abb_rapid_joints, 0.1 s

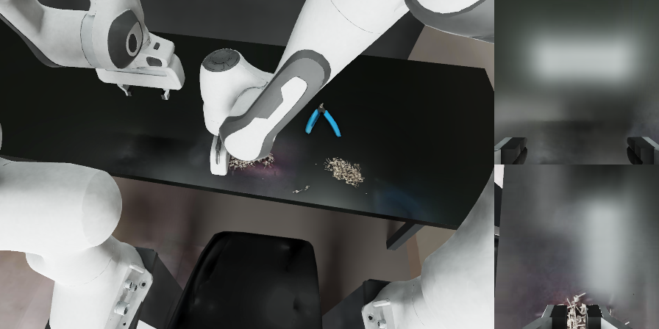R joints 21 33 27 -127 -35 154 31, 331 115 47, 1 2 -100, 100 1 1, 14. L joints 6 0 -4 -154 0 154 47, 412 324 140, 0 0 -100, 0 -100 0, 78. Camera -139 -1 707, 55 7 -83, 13 -99 0
T_ROB_R: MoveAbsJ [21.4,33.5,27.1,-127.0,-34.6,154.5,30.8], vmax, fine, tool0;
T_ROB_R: g_MoveTo 13.7;
T_ROB_L: MoveAbsJ [6.1,0.0,-4.2,-154.1,-0.3,153.8,47.2], vmax, fine, tool0;
T_ROB_L: g_MoveTo 77.7;

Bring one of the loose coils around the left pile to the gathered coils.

T_ROB_R: MoveAbsJ [21.1,33.8,27.8,-125.9,-33.4,152.1,30.0], vmax, fine, tool0;
T_ROB_R: g_MoveTo 15.4;
T_ROB_L: g_MoveTo 78.0;
